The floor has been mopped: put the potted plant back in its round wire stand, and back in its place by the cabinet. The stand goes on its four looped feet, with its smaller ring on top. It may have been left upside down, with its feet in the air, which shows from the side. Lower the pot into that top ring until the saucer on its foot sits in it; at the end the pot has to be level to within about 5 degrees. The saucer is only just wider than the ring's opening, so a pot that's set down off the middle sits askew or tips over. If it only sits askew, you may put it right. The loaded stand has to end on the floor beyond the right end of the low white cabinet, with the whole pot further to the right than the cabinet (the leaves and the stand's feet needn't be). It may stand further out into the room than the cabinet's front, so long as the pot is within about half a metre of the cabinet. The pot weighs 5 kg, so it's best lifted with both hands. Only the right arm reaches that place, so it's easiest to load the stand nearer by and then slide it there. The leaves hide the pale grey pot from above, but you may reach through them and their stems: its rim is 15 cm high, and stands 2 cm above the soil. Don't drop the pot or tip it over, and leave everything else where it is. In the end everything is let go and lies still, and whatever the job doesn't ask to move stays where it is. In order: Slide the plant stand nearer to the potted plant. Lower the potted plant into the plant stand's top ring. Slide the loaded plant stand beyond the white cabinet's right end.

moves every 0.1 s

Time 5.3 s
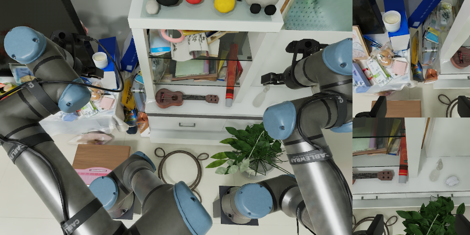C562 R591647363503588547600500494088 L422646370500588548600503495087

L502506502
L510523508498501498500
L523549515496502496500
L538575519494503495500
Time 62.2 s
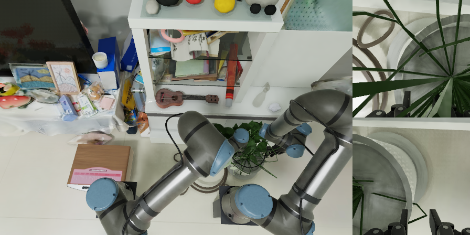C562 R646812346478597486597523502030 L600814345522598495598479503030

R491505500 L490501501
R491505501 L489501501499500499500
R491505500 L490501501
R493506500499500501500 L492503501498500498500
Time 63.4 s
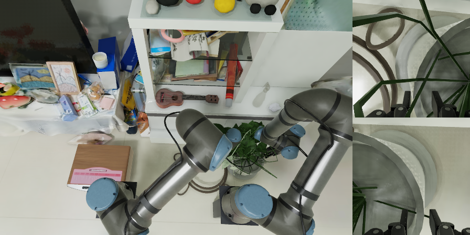C562 R641819346477596485597524502030 L594820345524597493597476503030

R499506501 L499508499
R499505501 L500507500
R500505501 L500507499
R500504500 L501506499
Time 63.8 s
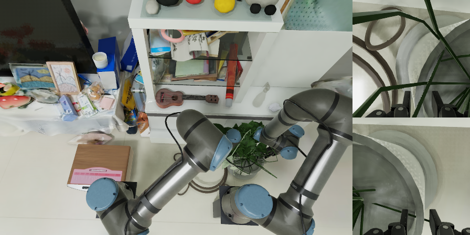C562 R641821347477596485597524502030 L594822345524597493597476503030

R500503500 L500505499
R500502500 L500505499
R500503500 L500505499
R500503500 L500505500
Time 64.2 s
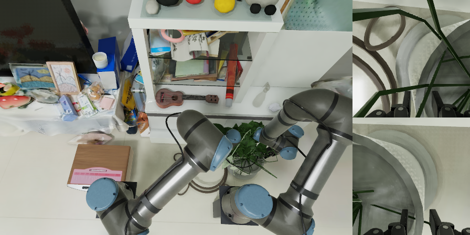C562 R641822346477596485597524502030 L594823345524597493597476503030

R500503500 L500505499
R500502500 L500505499
R500503500 L500504499
R500503500 L500504499
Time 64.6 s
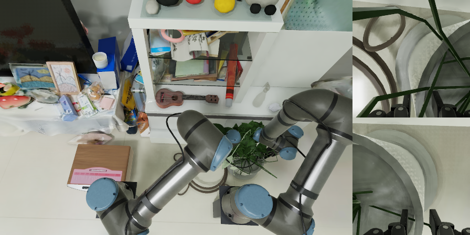C562 R641823346477596485597524502030 L594824345524597493597476503030

R500503501 L500504499
R499502501 L500505499
R499502500 L500505499
R499502500 L500505499
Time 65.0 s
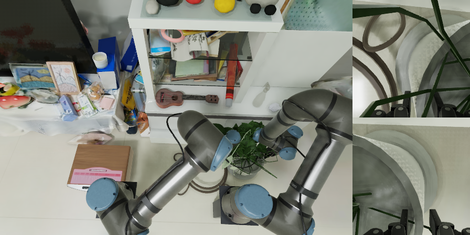C562 R641823347477596485597524502030 L594825345524597493597476503030

R500503499 L500505499
L500503499
L500503499
hold
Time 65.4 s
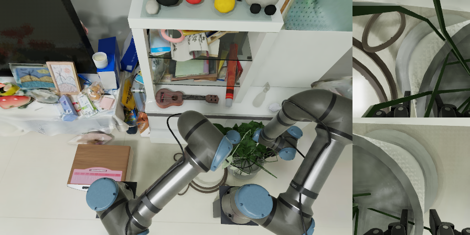C562 R641824346477596485597524502030 L595825345524597493597476503030

hold
L499502499
L499502499
hold
L499501499
L499501499
L499501499
L499501499
L499501499
L499501499
R500499500500500500491 L499500499500500500495
R499499500500500500491 L498499499500500500495
R499499500500500500491 L498499498500500500495
R499498501 L497498499
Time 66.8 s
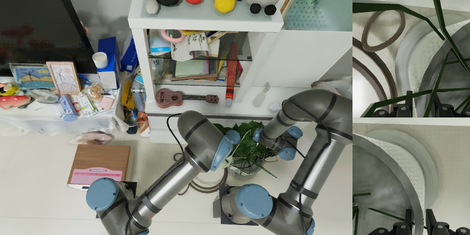C562 R641824346476596485597524502021 L595825345524597493597476503025

R500498501 L498498499
R500497501 L498497500
R500497501 L499496501
R499497501 L499495501
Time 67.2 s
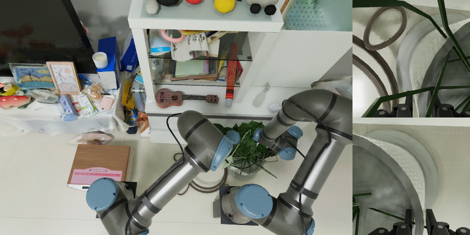C562 R641824347476596485597524502021 L594825345524597493597476503025

R499498501 L499495501
R499498501 L499496501
R500498501 L500497501
R500498501 L500498501
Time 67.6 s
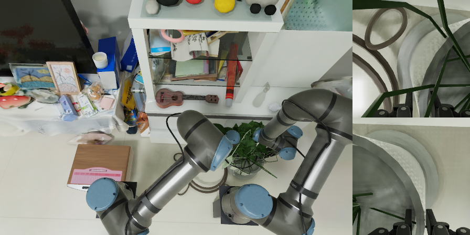C562 R641823347476596485597524502021 L594824345524597493597476503025

L500498501
hold
hold
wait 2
L500499501500500499494
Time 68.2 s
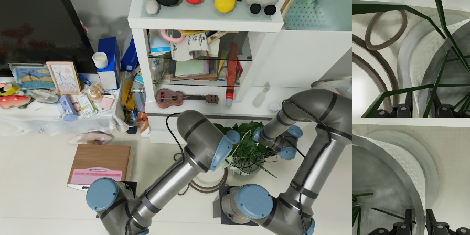C562 R641823347477596485597524502021 L593824345524597493597476503025

L501499502500500499494
L501499501500500499494
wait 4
L502500500
hold
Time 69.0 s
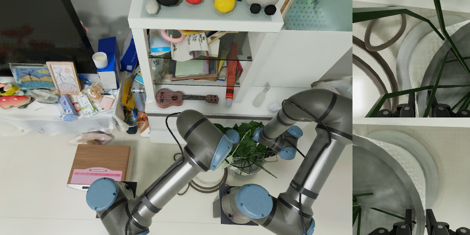C562 R640823347477596485597524502021 L594823345525597493597475503018

hold
hold
hold
R500500500501500500479 L500501499500500500481
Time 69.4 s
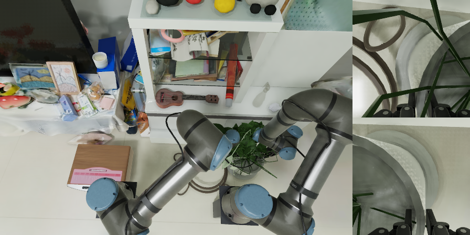C562 R640823347477596485597524502020 L594823345525597493597475503018

R500500500501500500479 L500501499500500500481
R500500500501500500480 L500500499500500500481
R499500500500500501484 L499498499499500500485
R500500500500500501484 L500498500500500500485
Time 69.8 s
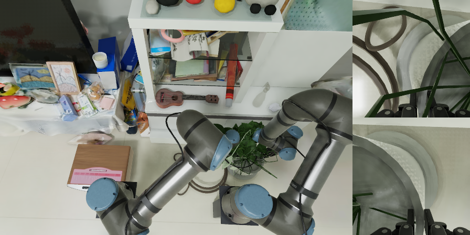C562 R641823347477596486597524503016 L593823345524597493597476504015

R499500500500500501484 L500498500500500500485
hold
L501499501
L501499501
L501499501
L501499501
L501499501
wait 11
R500500500 L501498501
R501499500 L501498501
L501497501
R501498500 L502496501
R501497501 L502496501
R502497501 L502495502
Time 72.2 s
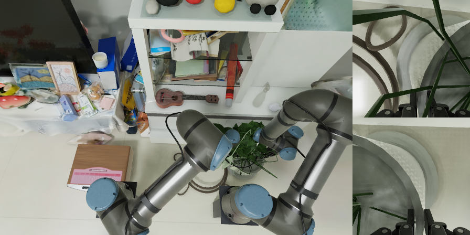C562 R641823347476596486597525502016 L594823345524597493597476503015

R502497501 L502495502
R502497501 L502495502
R502496502 L503495502
R502496501 L503494502
